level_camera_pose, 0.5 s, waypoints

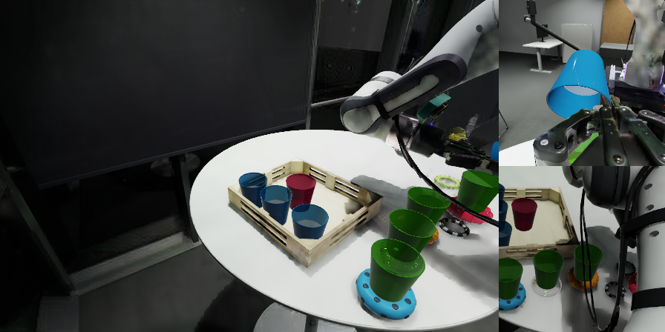R 524 284 474, 68 13 -72, -72 -4 -69, 6. Camera 448, -2 49 87, 100 4 0
R631571368568513428428496431006

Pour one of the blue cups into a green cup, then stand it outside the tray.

R621565376560551438428500431000
